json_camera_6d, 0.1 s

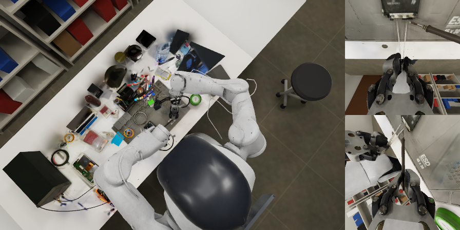R 5 22 1189, -11 85 52, 1 -52 85, 7. L -45 159 1194, 9 22 97, 66 -74 11, 6. Camera 1264, 0 -15 -99
{"right": {"position": [0.005, 0.022, 1.189], "rotation": [-0.994, -0.096, -0.047, 0.010, -0.524, 0.852], "gripper": 0.007}, "left": {"position": [-0.045, 0.159, 1.194], "rotation": [-0.743, -0.635, 0.213, 0.663, -0.741, 0.108], "gripper": 0.006}}

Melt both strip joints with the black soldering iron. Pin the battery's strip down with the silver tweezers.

{"right": {"position": [-0.014, 0.041, 1.189], "rotation": [-0.994, -0.095, -0.048, 0.009, -0.524, 0.852], "gripper": 0.000}, "left": {"position": [-0.048, 0.158, 1.198], "rotation": [-0.742, -0.634, 0.217, 0.664, -0.740, 0.109], "gripper": 0.000}}
